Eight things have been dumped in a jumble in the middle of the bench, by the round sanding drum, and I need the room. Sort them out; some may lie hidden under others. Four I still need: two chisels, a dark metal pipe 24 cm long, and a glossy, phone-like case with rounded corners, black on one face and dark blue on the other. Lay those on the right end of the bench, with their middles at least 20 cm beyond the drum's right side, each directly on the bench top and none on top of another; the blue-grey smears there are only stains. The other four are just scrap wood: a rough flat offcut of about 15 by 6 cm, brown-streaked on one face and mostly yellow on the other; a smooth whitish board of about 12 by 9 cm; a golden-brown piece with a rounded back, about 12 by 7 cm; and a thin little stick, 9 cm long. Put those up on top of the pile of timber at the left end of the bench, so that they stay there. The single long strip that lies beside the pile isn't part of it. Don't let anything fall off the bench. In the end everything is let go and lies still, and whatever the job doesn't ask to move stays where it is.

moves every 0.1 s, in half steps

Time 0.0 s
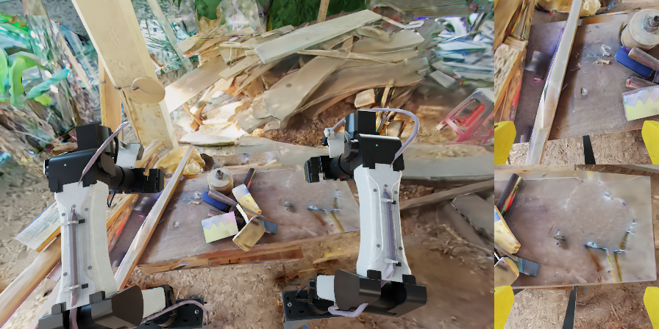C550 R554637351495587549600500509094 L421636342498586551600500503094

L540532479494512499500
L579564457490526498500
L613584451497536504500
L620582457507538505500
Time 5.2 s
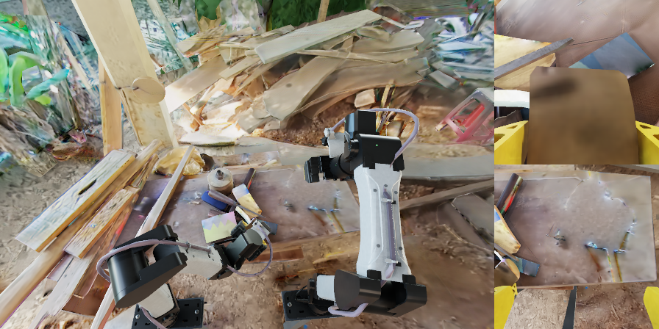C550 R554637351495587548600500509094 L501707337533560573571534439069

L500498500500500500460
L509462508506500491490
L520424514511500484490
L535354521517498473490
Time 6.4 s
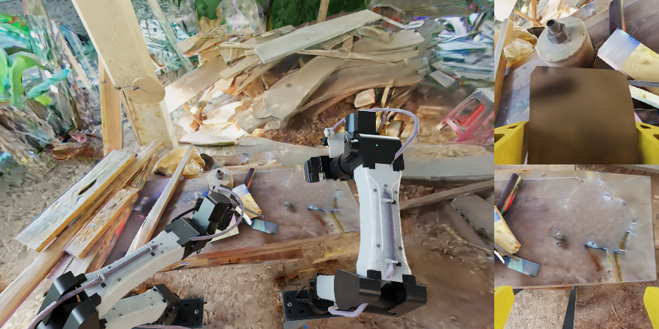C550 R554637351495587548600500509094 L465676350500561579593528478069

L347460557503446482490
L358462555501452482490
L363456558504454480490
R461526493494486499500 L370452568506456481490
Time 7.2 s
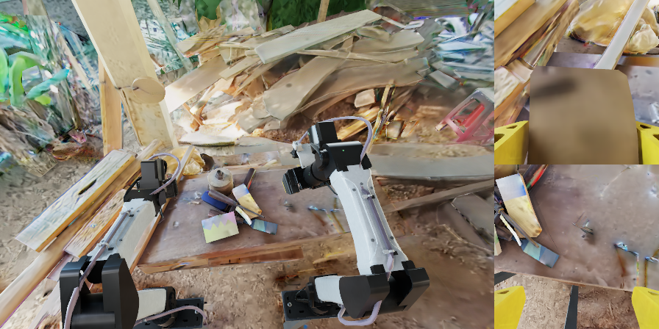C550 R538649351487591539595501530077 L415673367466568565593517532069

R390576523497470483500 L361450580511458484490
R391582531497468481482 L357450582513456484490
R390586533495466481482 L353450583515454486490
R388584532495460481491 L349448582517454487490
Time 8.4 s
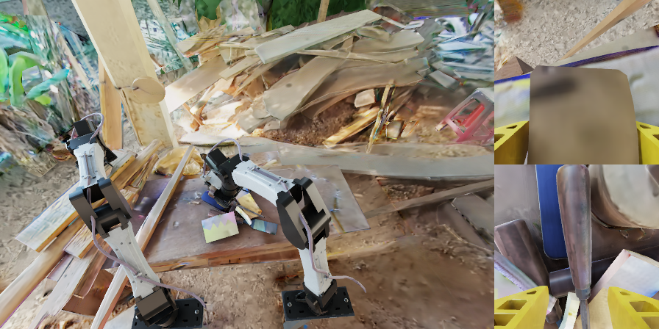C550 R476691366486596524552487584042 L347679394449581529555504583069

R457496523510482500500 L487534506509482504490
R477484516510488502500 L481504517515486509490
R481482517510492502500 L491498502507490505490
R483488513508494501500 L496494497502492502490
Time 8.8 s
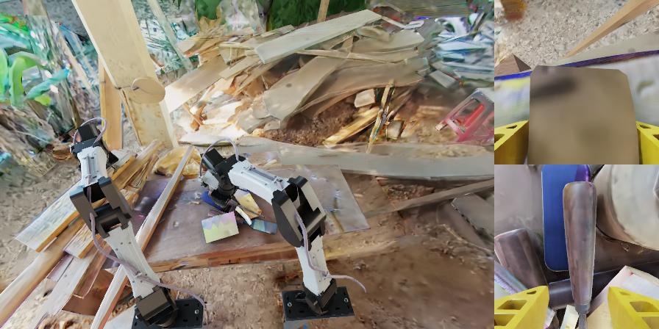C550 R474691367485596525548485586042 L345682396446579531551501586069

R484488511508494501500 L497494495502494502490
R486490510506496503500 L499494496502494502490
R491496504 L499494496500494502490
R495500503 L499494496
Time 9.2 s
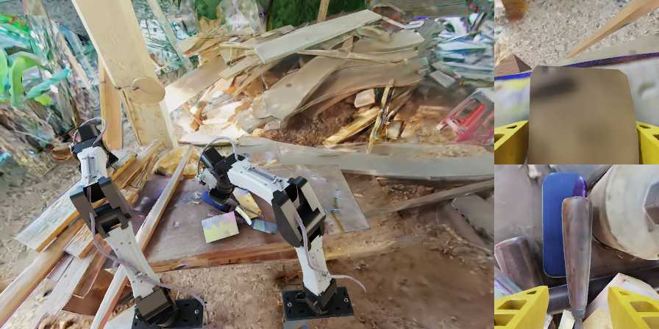C550 R472689368483595527547483587042 L345682395446578531550501587069

L498494498
L500494498
L500494500
L500494500
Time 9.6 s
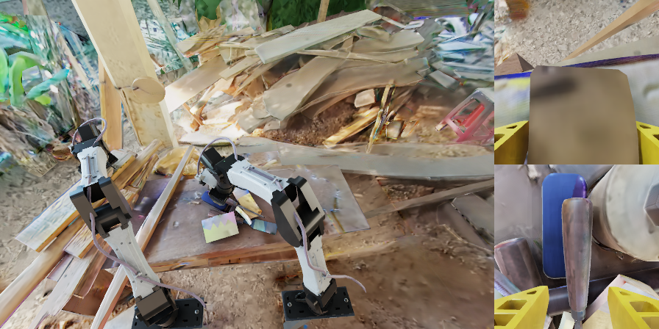C550 R472690369483595527547483587042 L344682395445578529549502587069

L500494502
L500494502
L500494502
R505512497498500498500 L500494502502500500516
R512524492494500497500 L500494502502500500516
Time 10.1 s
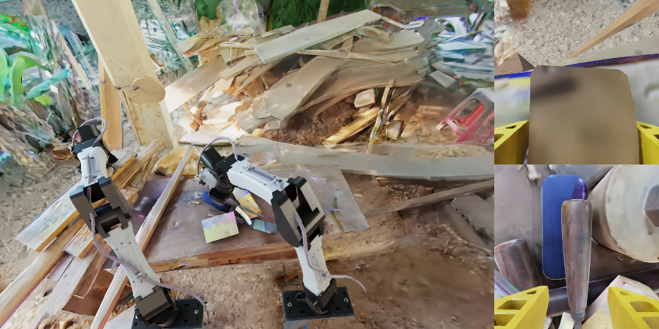C550 R472689369483595528547483587042 L345682394445578529548502587077

R511540494494498497500 L491454517511500506514
R514558492494498497500 L484412532520502512500
R518568493493498495500 L509390496513502508500
R522570492491498494500 L540406448498502500500
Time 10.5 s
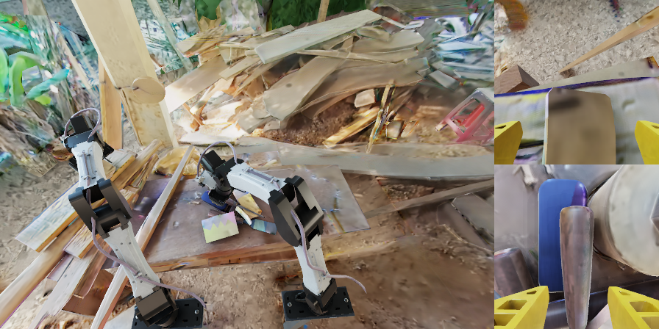C550 R470694370481594529546482587042 L344670394442575532548499588084

R519558495493500495500 L568448405485502491500
R520550493492500497500 L581462389486502489500
R517542497494500497500 L555472431494500497500
R517538497494500499500 L523480484506500503500
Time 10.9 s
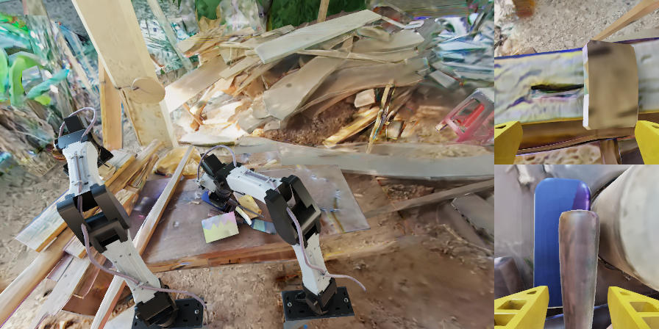C550 R469698371480593531545481587042 L353661379445578528548503588084

R519532495494500497500 L506500509506502503500
R522528492492500497500 L509516508
R522528490491502496500 L509514504
R524528490491502496500 L509510506
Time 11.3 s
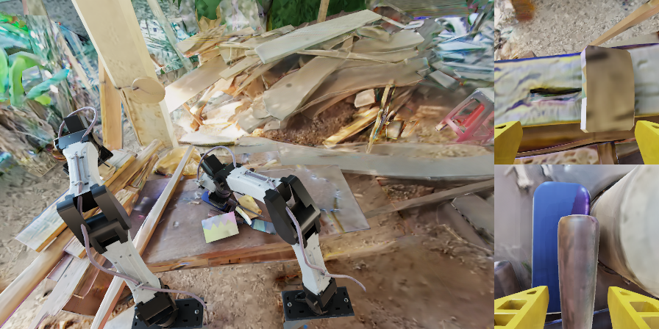C550 R469699372479593531545481587042 L353661380444578529548502588084

R524528490491502496500 L509510506
R522526490492502497500 L509510506
R518520491492502497500 L508506503
R509510496 L506500503
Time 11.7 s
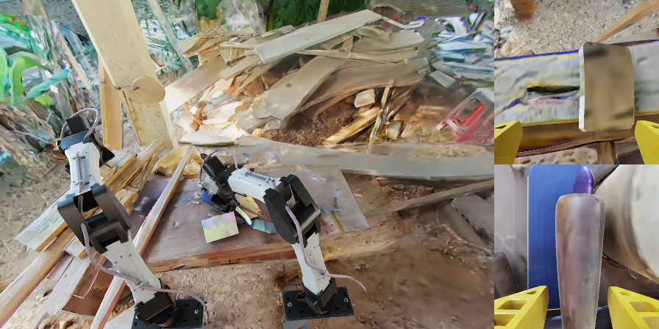C550 R471701371481594529545482587042 L354662380444578528548502588084

R505504497 L504498503
R505502497
R503502496
L502496500
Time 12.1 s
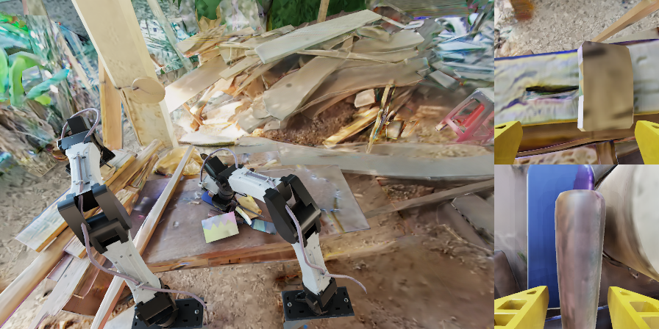C550 R472702371481594528545483588042 L354663381444578529548503588084

L502496500
L502496500
L502496500
hold
hold
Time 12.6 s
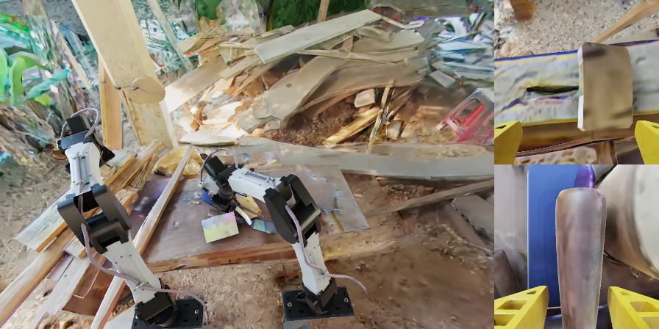C550 R472702370481594528545483588042 L354662380444578529548502588084

hold
hold
R500500500500500500460
R500500500500500500460
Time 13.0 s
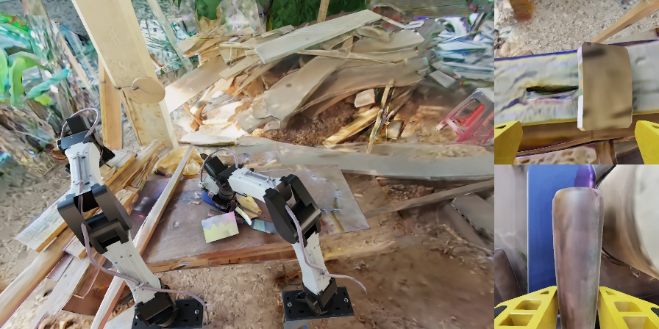C550 R472702370482594528545483588026 L354662381444578529548502587084

R500500500500500500475
R500500500502500500475
R500500500502500500475
R493476503503500505490 L548528462491508496500
R487452504509498508490 L595554424481516492500
R480396507514500513490 L630558410484532499500
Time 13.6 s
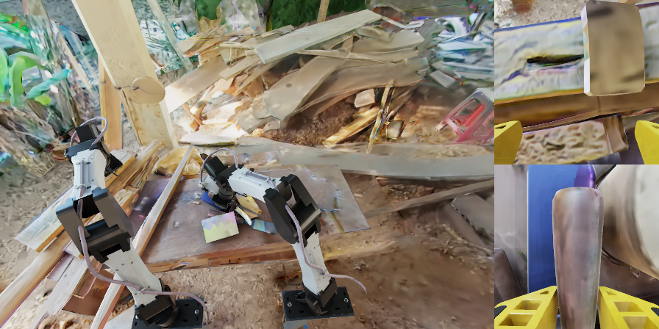C550 R472702370482595527545484588026 L364668373448581527552505585084

R475340506519504518490 L636544423494548509500
R523314516517522519490 L634536437501564518500
R566304530516540521490 L630538446500574524500
R626356533506558513490 L626538458497582530500
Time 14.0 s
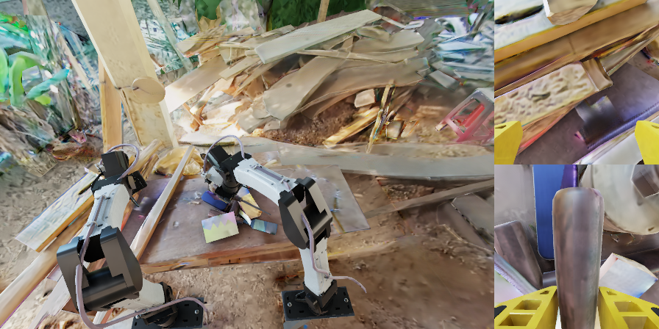C550 R481685368485595526554486583026 L387673362452572549576507565084

R667412543498572510490 L625538462494588531500
R672454552496570509490 L626534466494592535511
R664472550498564510490 L628532468495594538511
R651478552502558511490 L632532469495598538505
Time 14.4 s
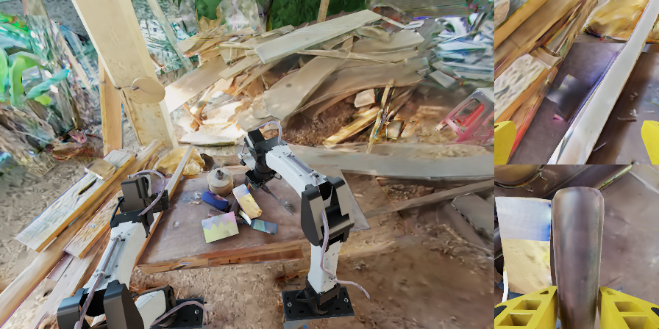C550 R511682377494597524581491557026 L408676355467563571594520526093

R647476551504554513490 L636534468495598540500
R641496542500550512490 L645536465495600540500
R637520531494548509490 L652538461495602540500
R595576503484540507490 L661542452495604540500
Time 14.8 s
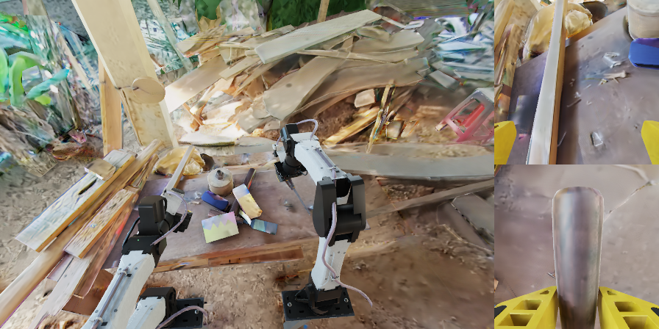C550 R536685383498597523595495531026 L433680349497558581590538476093

R558626482477536506490 L667548443495606540500
R523630486482530507490 L669558429493602539500
R503606505497526508490 L665568420490598541500
R498554534515520507490 L630558436495572538500
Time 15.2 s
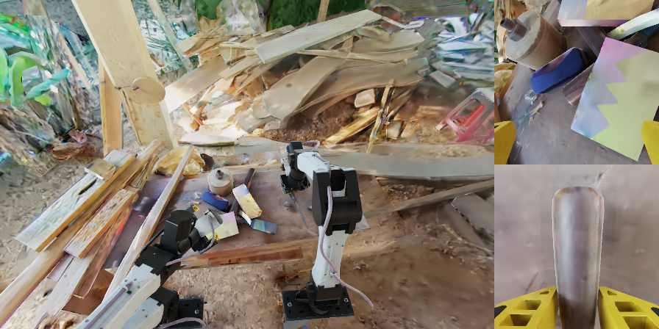C550 R541707382498599515598499518026 L463687337533561572554550433093

R498524546521514506490 L589544457501546537500
R500506535516508503490 L537530484503518529500
R501504514506506503490 L504522499502502521500
R501500504 L486514508501494514500
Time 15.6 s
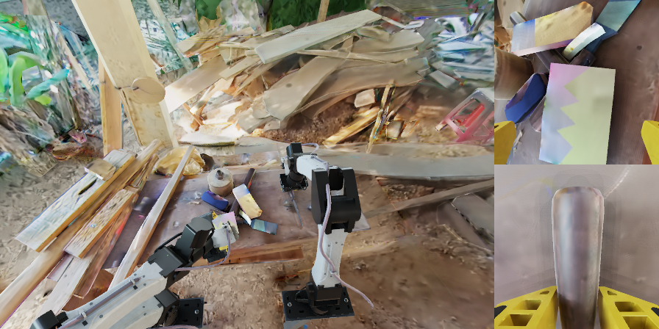C550 R541709386497597523599499514026 L472691333537564567538555426093

R501500504 L488510508500496510500
R503500505 L491512506498496510500
R503500505 L493512505499498508500
R503500505 L493508505499498506500
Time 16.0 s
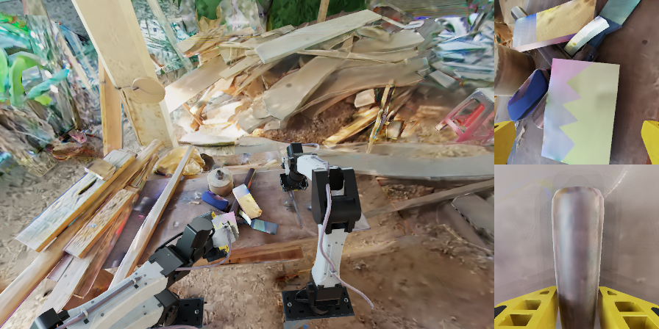C550 R541709386497597523599500513026 L472692333535565567537557426093

L497504504
hold
hold
hold
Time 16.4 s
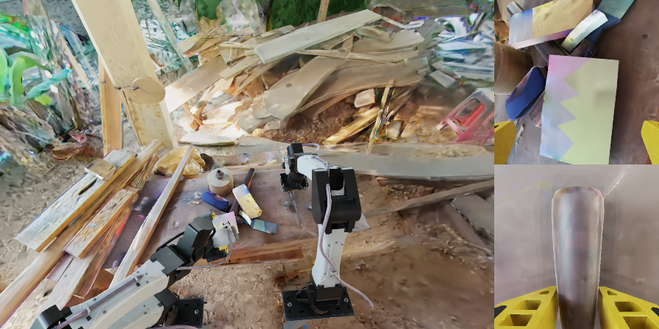C550 R541709386497597523599500513026 L471693333533566567536557426094

L500496502
L500496502
L502496500
L502496500
L502496500
L502496500
L502496500
L502496500
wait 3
L500496502
hold
hold
R500506498 L495514503497498504500
R501514494498500500490 L491532506492496509500
R499512496 L482556507490496512500
R499510496498500498490 L474570507488494512500
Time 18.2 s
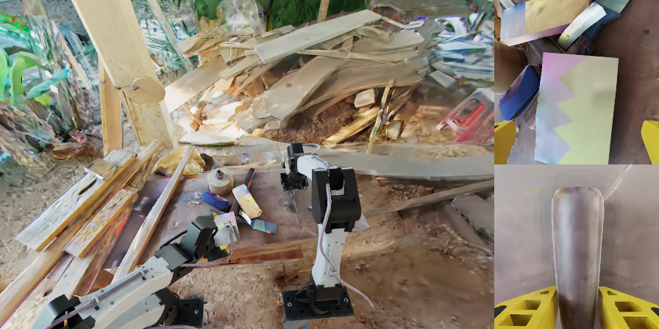C550 R541709387497597524599500512026 L471696335531568566536556425094

R499508496500500498516 L476566508492496509500
R499504496500500500516 L481564505495500507500
R497472506504500501514 L489548502497504504500
R494438519512498500500 L494538499500506502500
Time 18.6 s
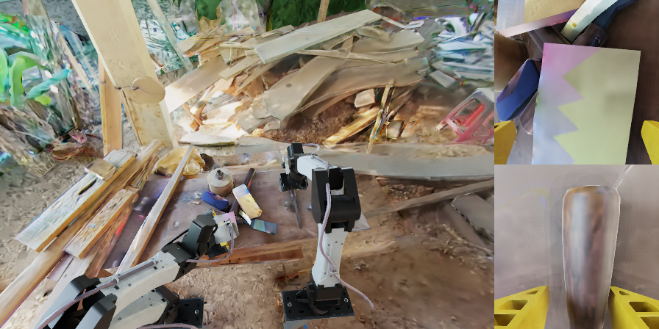C550 R541709387497597524599500512041 L470700339529566569538558428094

R498398489514500501500 L493522503500504500500
R501360464516500501500 L491516506498502500500
R505370418510500500500 L489516506
R507406385504498499500 L493510507496504501500
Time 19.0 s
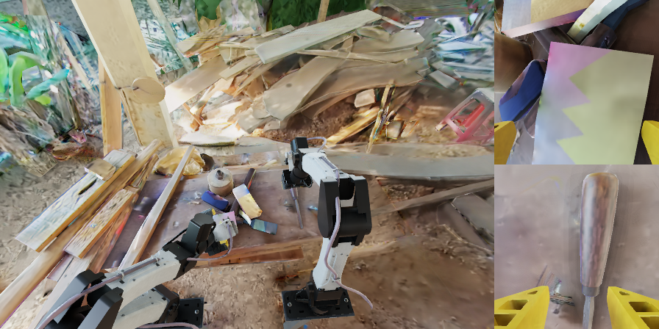C550 R542696381497597526599500512041 L469700341530565570539559429094

R505460405 L493506515494506501500
R501484447496498499500 L496500524492506501500
R499488484 L500504524486508499500
R498486487 L505510519480514498500
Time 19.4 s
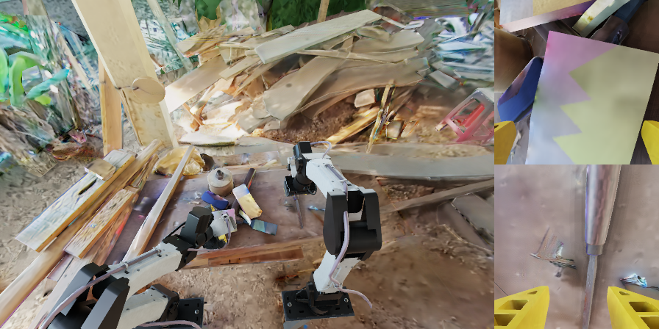C550 R543692371497597523599500512041 L468701345530569565538554425094

R498486489 L514522501470524497500
R500486490 L522530482462534495500
R499486492 L524522480473530493500
R499486496 L521510486487522492500
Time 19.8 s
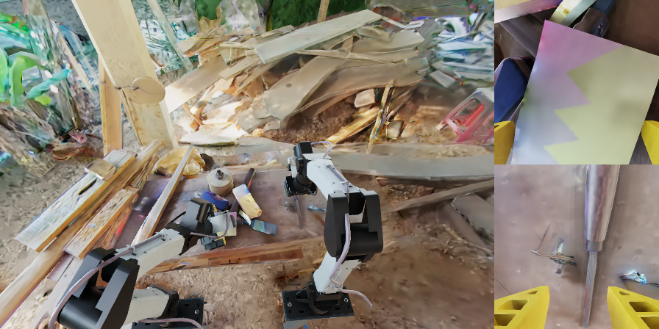C550 R543692370497597523599500512041 L469704344535579551531542414094

R498492498 L516504491495514493500
L508506491495510495500
L505506493494506497500
L503506494496504497500
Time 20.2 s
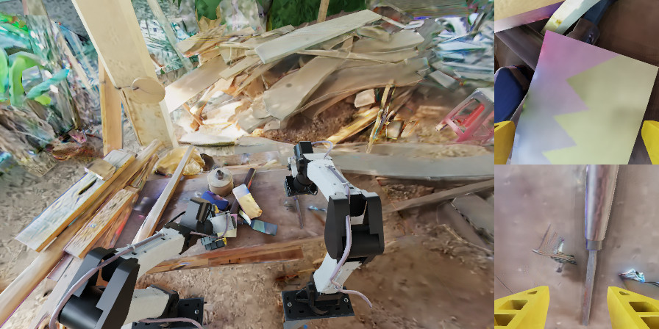C550 R543691369497597524599500512041 L470704343539579548527540412094

L503506496
L500504498
L500504498
L500504498
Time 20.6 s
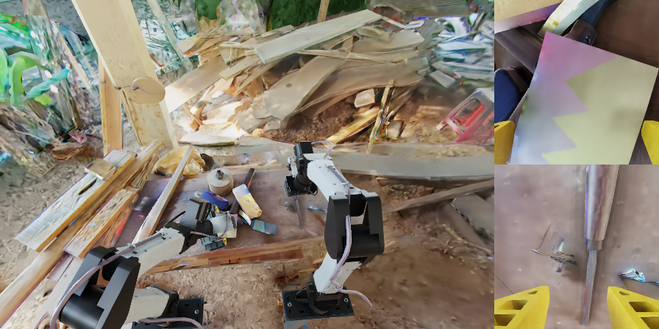C550 R543691369497597524599500512041 L470704343540579547527539412094

L500504498
L500504498
L498504498
L498504498
L498504498
L498504498
L498502498
L498502498
L498502498
L498502498
L498502498
L498502498
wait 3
L501496508501506504500
L503490517503510507500
L506494509505534517500
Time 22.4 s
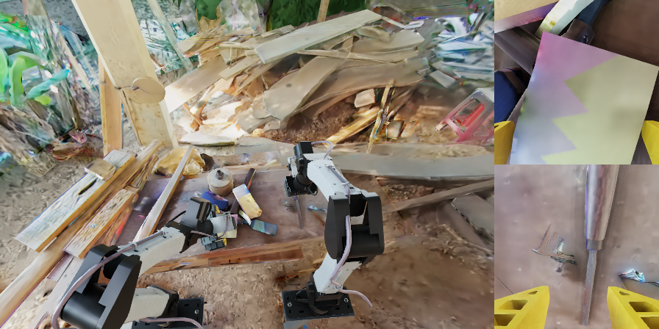C550 R543691369497597524599500512041 L471705343540580545523539411094

L508496501507558528500
L509492504511552520500
L512484510513536508500
L512482514510520502500
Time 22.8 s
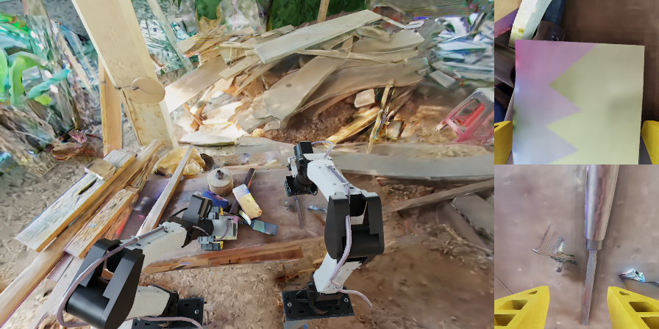C550 R543691369497597524599500512041 L471706341540583538502541409094

L507484516506510501500
L505484515504506499500
L505484515504504499500
L506486511
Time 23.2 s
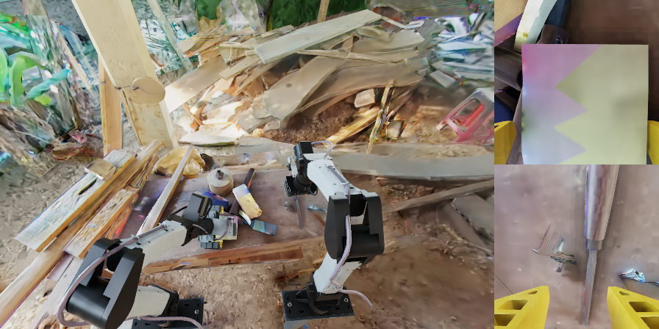C550 R543691369497597524599500512041 L471705342541583538498543410094

L505492507
L503494505
L503494505
L502496502
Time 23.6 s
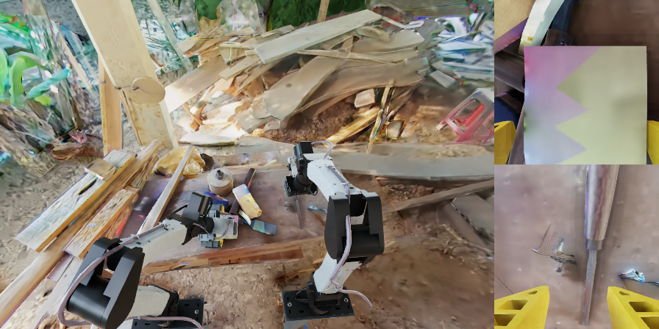C550 R543691369497597524599500512041 L472705343541583538497543410094

hold
hold
hold
L500500500500500500460
L500500500500500500460
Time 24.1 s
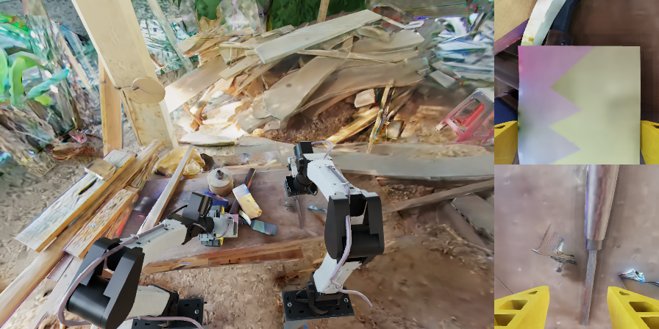C550 R543691369497597524599500512041 L472705343541583538497543410085

L500500500500500500460
L500500500500500500460
L500500500500500500460
L505466515509500498490
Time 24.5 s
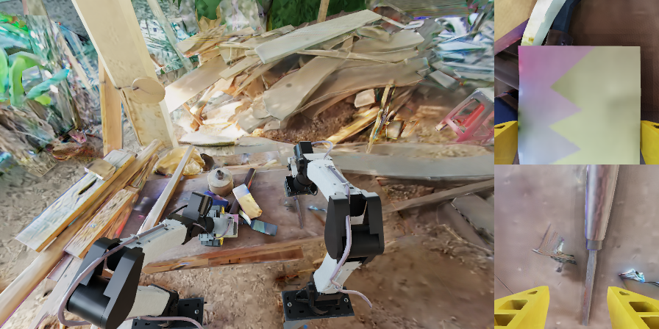C550 R543691369497597524599500512041 L472705343541583538497543410085

L511434530518500493490
L509372540526494489490
L505326542531488485490
L452340530517460485490
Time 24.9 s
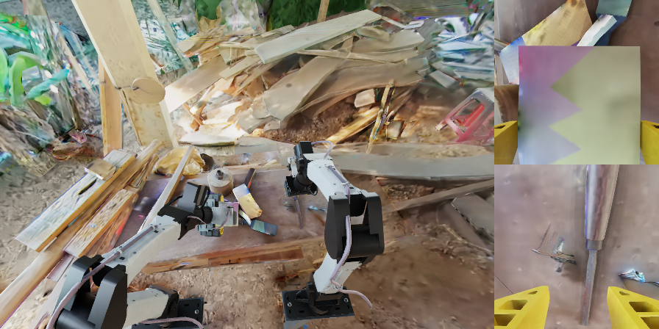C550 R543691369497597524599500512041 L472686348544577547502552414085

L397376520499432484490
L342442510483408483490
L321474512479396482490
L322486516481400480490
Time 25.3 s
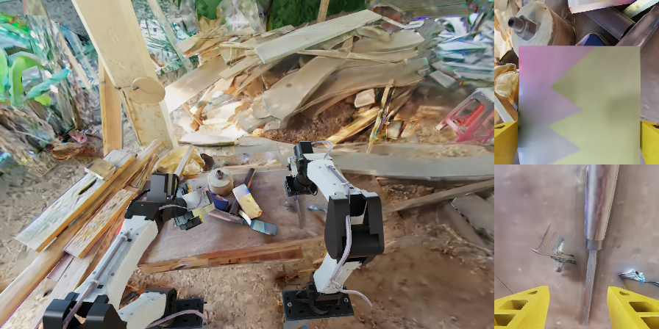C550 R543691369497597524599500512041 L451676349529578556539544419085

L334484520487408479490
L345480527494412479490
L353486526494416477490
L355486526494416477490
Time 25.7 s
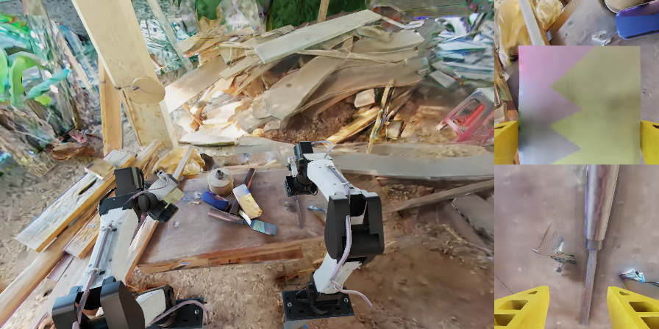C550 R543691369497597524599500512041 L423673353508579561577533446085

L354484530496414477490
L350482533498410477490
L344480532498408477490
L335480535498406479490
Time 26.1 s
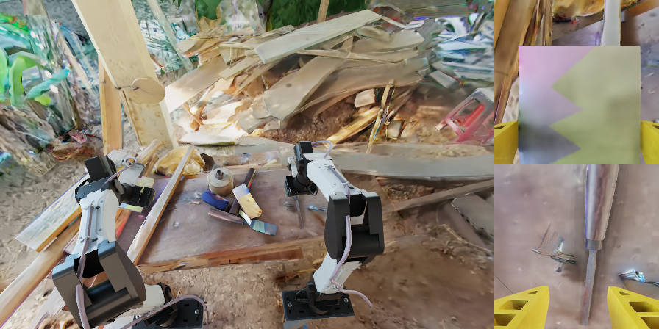C550 R543691369497597524599500512041 L395670360489581558598520491085

L329478534500404480490
L321478536501402482490
L312476537503400482490
L304476535505400485490
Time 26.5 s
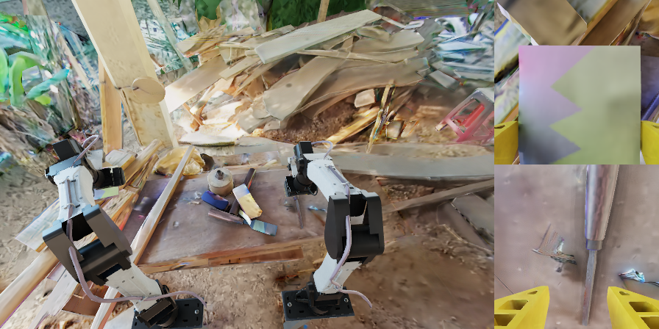C550 R543691369497597524599500512041 L366666369473583548593509537085

L299478532508402487490
L295490540514408492490
L298500548519414497490
L364510532514438499490
